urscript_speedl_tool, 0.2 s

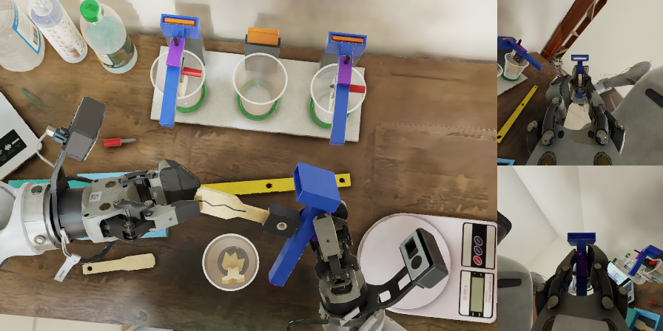R 82 708 62, -28 -67 68, -2 72 70, 19. L -64 688 77, 99 -9 13, 2 -72 -70, 25. Camera 1007, 0 99 16, 100 0 0

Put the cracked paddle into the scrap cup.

speedl(in_tool([0.000, 0.000, 0.000, 0.00, 0.00, 0.00]), a=5) # right
rq_move(255) # right
speedl(in_tool([-0.010, 0.000, 0.017, 0.00, 0.00, 0.00]), a=5) # left
rq_move(197) # left
